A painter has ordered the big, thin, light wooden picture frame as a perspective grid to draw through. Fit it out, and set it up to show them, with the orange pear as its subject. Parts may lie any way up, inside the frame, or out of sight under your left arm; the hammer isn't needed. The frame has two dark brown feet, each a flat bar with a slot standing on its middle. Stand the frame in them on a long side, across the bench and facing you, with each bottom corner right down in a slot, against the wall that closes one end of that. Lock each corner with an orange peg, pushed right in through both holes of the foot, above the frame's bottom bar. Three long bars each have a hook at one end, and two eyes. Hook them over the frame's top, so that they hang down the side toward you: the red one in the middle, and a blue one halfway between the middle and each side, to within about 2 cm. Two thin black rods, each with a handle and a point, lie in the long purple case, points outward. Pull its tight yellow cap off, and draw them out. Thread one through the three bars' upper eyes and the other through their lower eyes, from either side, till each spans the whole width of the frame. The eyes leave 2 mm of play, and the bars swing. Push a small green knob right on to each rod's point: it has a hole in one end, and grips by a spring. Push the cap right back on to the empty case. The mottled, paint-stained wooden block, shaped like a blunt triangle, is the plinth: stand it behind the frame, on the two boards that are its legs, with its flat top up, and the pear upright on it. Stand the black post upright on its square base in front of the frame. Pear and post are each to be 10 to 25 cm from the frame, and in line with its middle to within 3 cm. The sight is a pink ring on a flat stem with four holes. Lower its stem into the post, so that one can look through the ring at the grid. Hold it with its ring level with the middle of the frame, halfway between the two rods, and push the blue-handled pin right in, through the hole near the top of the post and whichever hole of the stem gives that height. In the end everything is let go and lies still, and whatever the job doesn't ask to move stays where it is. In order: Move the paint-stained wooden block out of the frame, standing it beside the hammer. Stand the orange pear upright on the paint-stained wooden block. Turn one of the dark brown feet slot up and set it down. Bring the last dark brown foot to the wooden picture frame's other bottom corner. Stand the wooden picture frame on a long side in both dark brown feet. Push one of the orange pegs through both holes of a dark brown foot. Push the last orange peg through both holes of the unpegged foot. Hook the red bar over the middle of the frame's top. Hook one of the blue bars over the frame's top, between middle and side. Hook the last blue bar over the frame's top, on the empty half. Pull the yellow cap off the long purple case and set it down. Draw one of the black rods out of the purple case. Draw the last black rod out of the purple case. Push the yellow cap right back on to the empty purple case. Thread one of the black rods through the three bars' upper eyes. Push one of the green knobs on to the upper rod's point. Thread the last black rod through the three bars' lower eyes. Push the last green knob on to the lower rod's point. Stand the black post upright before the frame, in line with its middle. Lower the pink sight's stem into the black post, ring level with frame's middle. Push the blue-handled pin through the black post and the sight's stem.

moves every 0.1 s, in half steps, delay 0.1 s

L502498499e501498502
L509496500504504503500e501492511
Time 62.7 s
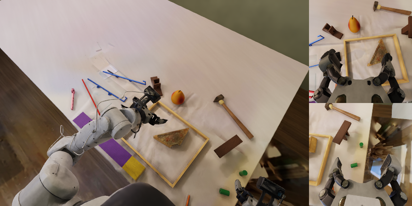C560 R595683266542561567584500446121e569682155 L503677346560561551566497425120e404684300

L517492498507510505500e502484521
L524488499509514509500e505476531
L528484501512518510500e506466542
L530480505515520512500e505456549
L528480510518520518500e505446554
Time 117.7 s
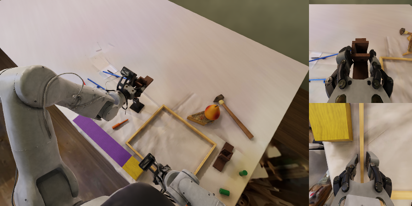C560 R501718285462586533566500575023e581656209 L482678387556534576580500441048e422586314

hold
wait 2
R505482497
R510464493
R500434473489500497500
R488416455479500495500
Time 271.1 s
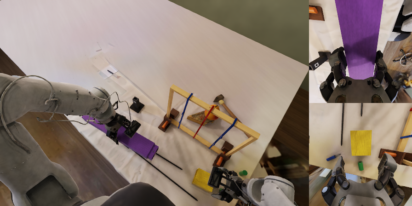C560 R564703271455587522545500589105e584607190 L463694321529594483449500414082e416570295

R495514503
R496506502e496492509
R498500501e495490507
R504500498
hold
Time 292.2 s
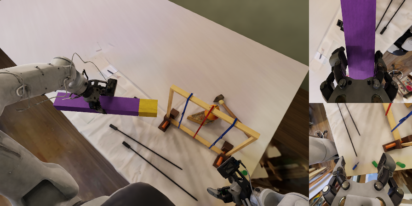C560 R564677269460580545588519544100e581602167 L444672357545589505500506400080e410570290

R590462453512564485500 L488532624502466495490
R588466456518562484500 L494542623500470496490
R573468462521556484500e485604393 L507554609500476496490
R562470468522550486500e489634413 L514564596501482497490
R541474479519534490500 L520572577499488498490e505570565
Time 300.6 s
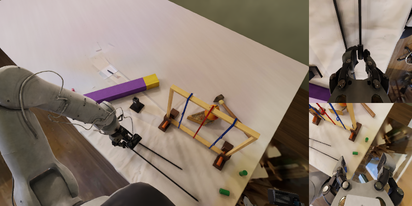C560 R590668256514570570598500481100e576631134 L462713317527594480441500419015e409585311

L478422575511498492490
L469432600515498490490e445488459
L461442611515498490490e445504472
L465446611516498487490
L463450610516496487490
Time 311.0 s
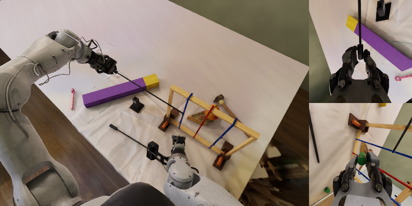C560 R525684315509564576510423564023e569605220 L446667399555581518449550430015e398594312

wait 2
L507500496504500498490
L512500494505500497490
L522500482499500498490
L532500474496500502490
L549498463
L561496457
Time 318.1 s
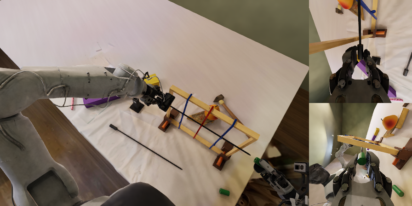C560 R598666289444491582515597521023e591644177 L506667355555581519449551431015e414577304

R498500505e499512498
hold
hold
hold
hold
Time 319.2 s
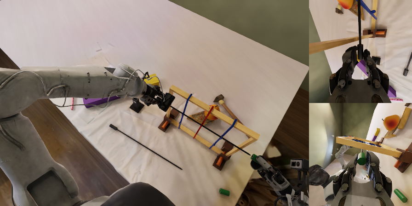C560 R596666291444490582514597522023e591645178 L506667355555581519449551431015e414577304

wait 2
R495498503
R489498506
R487498509
R487498509
R487498509
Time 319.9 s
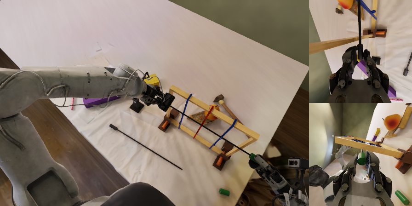C560 R594666292444490583514597521023e591645178 L506667355555581519449551431015e414577304

R484498508
R485500510
R485498510
R485498510
R485498510
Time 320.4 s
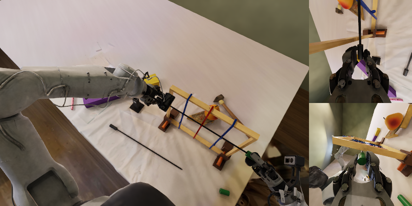C560 R591666295445490583514597521023e591645178 L506667355555581519449551431015e414577304

R486498507
R486498507
R488498506
R489498506
R490498503
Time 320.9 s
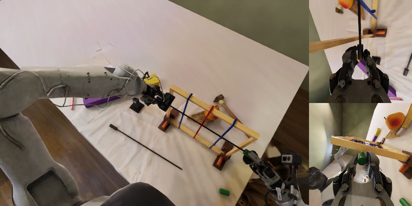C560 R590666296445490583514597521023e591645179 L506667355555581519449551431015e414577304

R490498503
R492498502
R491498500
R491498500
R492498502
R492500502
R492500502
R492500502
R492500502
R492500502
R492500502
R492500502
R492500502501498502516 L503500496498502501523
R492500502501498502516 L503500496498502501523
R496502500500500500514 L502498499500500500519
R506502499 L496500505
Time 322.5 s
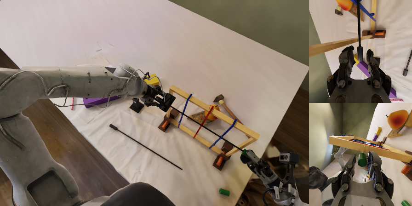C560 R588666297444489582514597522036e591645179 L507667354555581518448550431035e414577304

R506500499 L496500505
hold
hold
R513502482 L491486496
R524504467 L486470490
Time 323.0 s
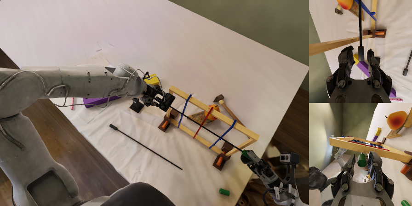C560 R588666296444489582514597522038e591644178 L506667354555582519448550431037e413577303

R542508438498502496500 L471446479
R553512416496502493500 L457430470501500502500
R543510410489506465500 L423464470495496512500
R522506416482510439500 L393508472490492523500
R501486432480508431500 L383548480487488527500e461504477
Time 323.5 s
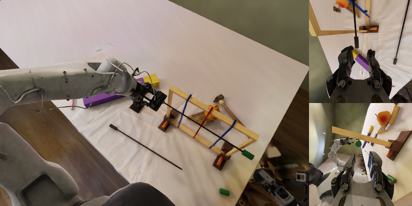C560 R598670276447511584538592512038e589641162 L490659348546587516445542428037e403574295

R488484447480508431500 L391564485488490529500e475506491
R480480458482508431500e464490415 L395578485486490530500
R477482460481506429500 L396580487486490530500
R474478464481506429500 L396586487484490531500
R473480466482506431500 L399588487484490529500
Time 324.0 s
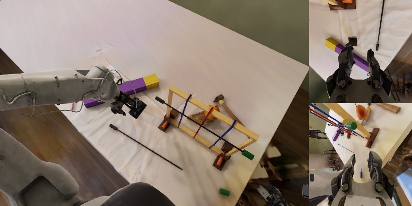C560 R595671265472553580582557491038e582636143 L465675345523597510444522420037e400574293

R473482466483506432500 L405588486487490527500
R473484466482506435500 L409588486488490524500
R475486474486502451500 L428582488488494520500
R480488483490500464500 L443576489490494516500e529518539
R491492491495502482500 L468566494496496509500e529516534
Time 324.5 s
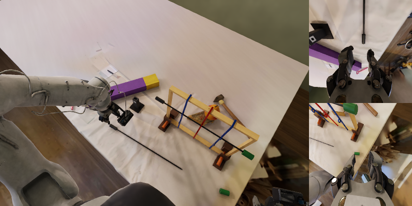C560 R591669256510571570598505481038e577637135 L444696343502600501448502415037e403578300

R493494499 L482560496497498506500
R501494502 L496544497
R501496502 L499532498
R501496502 L502516499
R501496502 L502506499
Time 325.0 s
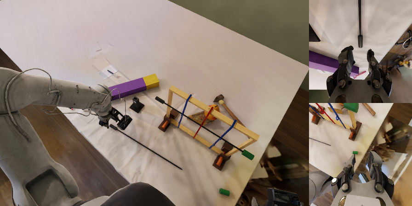C560 R590669256514571569598500480038e577637135 L441707342498600499449498414037e407582307

R501496502
hold
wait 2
L500514500502500499495
L500526500502500499495
L498536496
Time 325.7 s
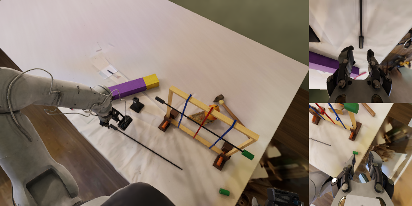C560 R590668256514571569598500480038e577637135 L441710342499600500449500414033e407584309

L499540498
L499536498
L498530496
L499522498
L499516498
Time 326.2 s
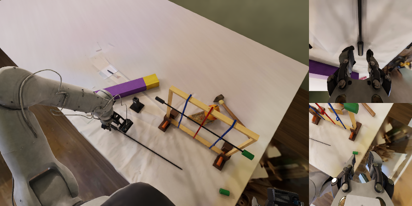C560 R590668256514571569598500480038e577637135 L441718342498600500449499414033e408588313

L500508500
hold
hold
hold
L500500500500502500467
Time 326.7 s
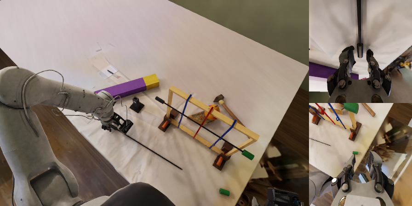C560 R590668256514571569598500480038e577637135 L441719342498600500449499414033e408589314

L500500500500500500467
L502500499499500498480
L500500500500500500485
L500500500500500500485
L500500500500500500485
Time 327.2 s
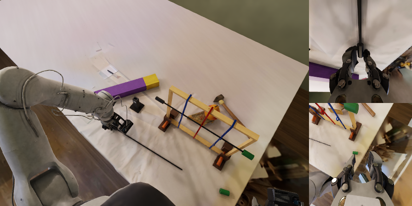C560 R590668256514571569598500480038e577637135 L441719342499600500449499414015e408589313

L500482500
L500464500
L498456526508502494490
L494458548517502489490
L490464564522500486490
L491468570523500483490
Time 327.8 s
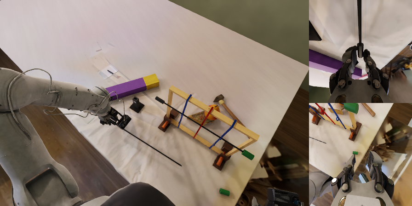C560 R590668256514571569598500480038e577637135 L440710348503600507447508415015e404585309

L490472571523502483490
L490474571523502483490
L490476571523500483490
L488476572525500483490e462516488
L488478572525502483490e464520492
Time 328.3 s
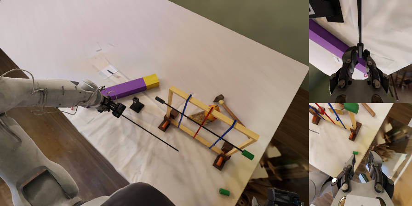C560 R590668256514571569598500480038e577637135 L438704367518594528448533421015e395586305

L490478571522502482490
L488478572523500483490
L488480572525500483490
L489480569523502483490
L489480569523502483490
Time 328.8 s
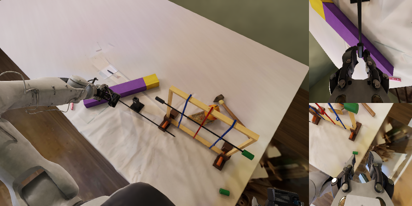C560 R590668256514571569598500480038e577637135 L436698385533582546454557432015e388592304

L492480572525502483490
L493482569525500483490
L496482561523500483490
L501484554521502484490
L517490532515502490490
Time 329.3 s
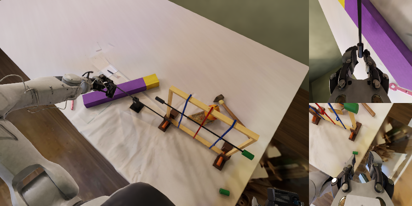C560 R590668256514571569598500480038e577637135 L435692403546563563463578449015e384600306

L530494514508500494490
L534496500501500497490
L529500491496500502490
L517502493
L507500496
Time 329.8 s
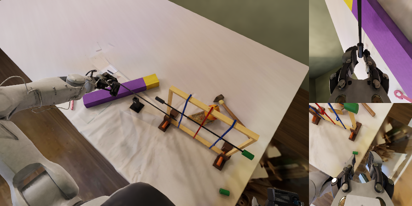C560 R590668256514571569598500480038e576637134 L441691404547561564464579451015e383604307

hold
hold
R485504492506492503500
R471510484513486507500
R447526464521478514500
R429534454525468518500
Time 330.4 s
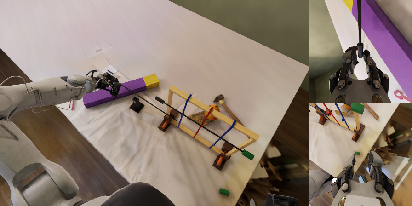C560 R584669253503563577600505492038e571640129 L441692404547561564464579451015e383604307

R418542446530462523500
R412544444534456523500
R426544466529448508500
R445542495525444492500
R482532539513442468500
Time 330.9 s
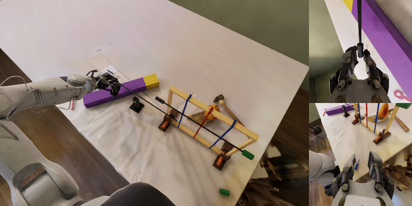C560 R565677245461540583592507539038e562643122 L441692404547561564464579451015e383604307

R512524570504446448500e615462600
R528518576494450440500
R528528562482456444500
R530534545472464447500
R530534532466470448500
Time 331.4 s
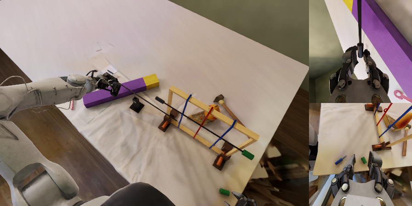C560 R570684259455565561565477572038e581635143 L441692404547561564464579451015e383604307

R528536519462474452500
R526538511458478454500
R524544503457482457500
R523542501458482459500
R522542500462486466500
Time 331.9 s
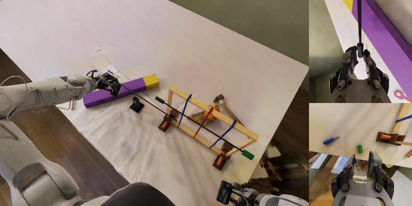C560 R577694262479595525539485591038e589623168 L441692404547561564464579451015e383604307

R521540498465488468500
R517544498476490476500
R511544499483492484500
R504542495489498492500e493496535
R500534496e497496520
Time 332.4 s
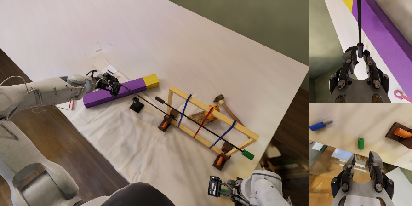C560 R581704262499600502530498596038e588615187 L441692404547561564464579451015e383604307

R502518495
R501506497
R499504498
R498504496
R500504496
R500504496
R498502496
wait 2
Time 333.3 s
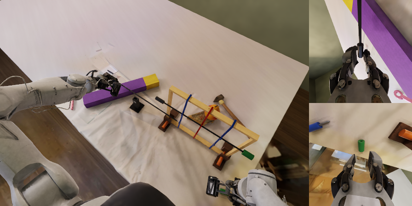C560 R581707262500600501530499595038e587614189 L441692404547561564464579451015e383604307

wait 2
R500514500
R500528500
R500536500
R501538502
R499534503
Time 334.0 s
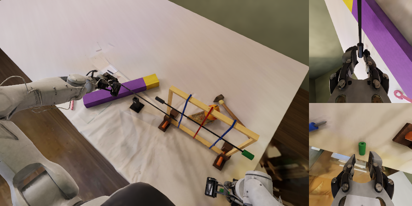C560 R581713262500600500529500596038e588617190 L441692404547561564464579451015e383604307

R498528501e497496515
R499518503e494486514
R505512502
R505504504
hold
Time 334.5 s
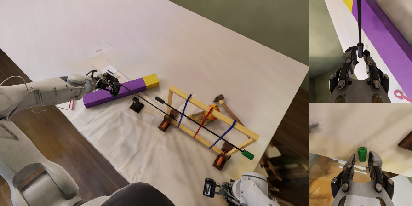C560 R581719262500600501530500596038e588618192 L441692404547561564464579451015e383604307

hold
hold
R501500502500500500462
R500500500500500500462
R500500500500500500475
R500500500500500500479
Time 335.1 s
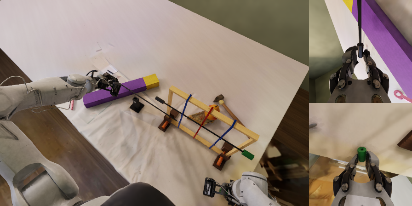C560 R581719262500600501530499595022e588617192 L441692404547561564464579451015e383604307

R500500500500500500479
R500500500500500500479
R500482500
R500466500
R489440517511500499490
R474428532517500498490
R440442563534498496490e493470486
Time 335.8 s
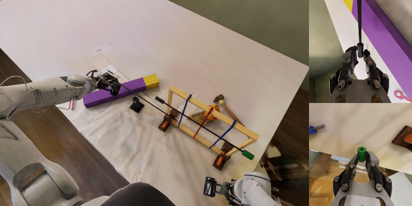C560 R578710264500600505530495595022e587615191 L441692404547561564464579451015e383604307

R418462586550498492490e498492492
R399482587554496495490
R396492586553498497490
R392500583553498497490
R392504583552496495490
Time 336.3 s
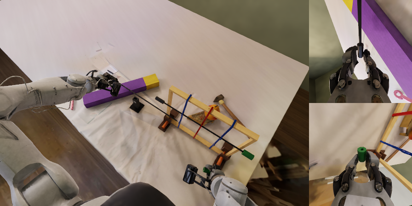C560 R559704286506587548530452583022e587615193 L441692404547561564464579451015e383604307

R395508580549496495490e495568573
R399510578547496496490e486578582
R406512567540498499490
R418510559535498498490
R437508551529498499490
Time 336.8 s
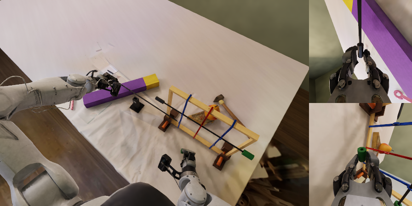C560 R534703309510555583525418551022e582630212 L441692404547561564464579451015e383604307

R447512541523498497490
R465508532517500498490
R471508522512500498490
R488502511506502499490
R495504503e498512501
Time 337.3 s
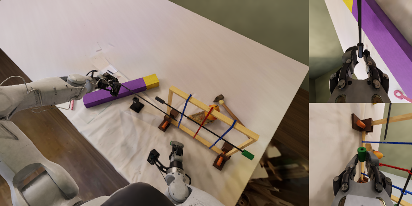C560 R525705316510542590524411539022e576637222 L441692404547561564464579451015e383604307

Re504510495
hold
hold
hold
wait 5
L501500497504500498490
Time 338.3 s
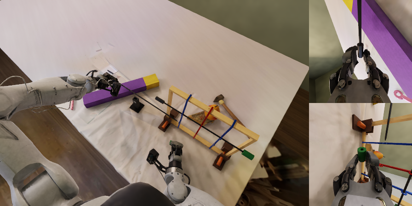C560 R525705316510542590524411539022e576639222 L441692404547561564464579451015e383604307

L503498494505500497490
L507500492500500500490
L510498493496500502490
L511496494
L511498494
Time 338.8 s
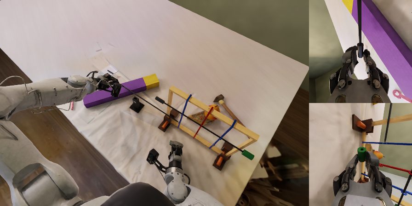C560 R525705316510542590524411539022e576639222 L442691402547561564464579451015e383603307

L511500492
L511500492
L509498495
L504498500
hold
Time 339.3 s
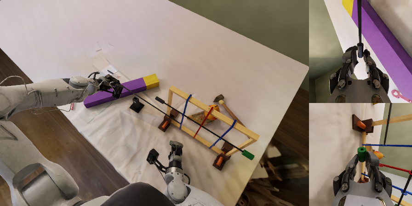C560 R525705316510542590524411539022e576639222 L444692401547561564464579450015e383603307

hold
hold
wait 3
L496500505504500498490
L490500507505498497490
L481504512500498500490
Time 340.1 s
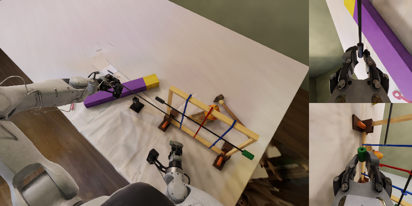C560 R525705316510542590524411539022e576639222 L444691401547560565465580452015e383603307

L477502517496500505490
L483500511
L494498505
hold
hold
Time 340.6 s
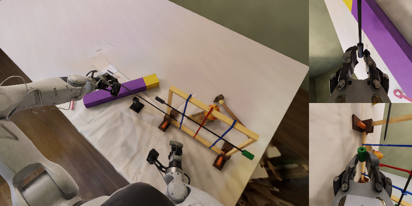C560 R525705316510542590524411539022e576639222 L441692403546561564464579451015e383603307

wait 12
L504498495503500496490
L510498493504500495490
L507500492500500500490
L506500495496500502490
L509498495
L511500492
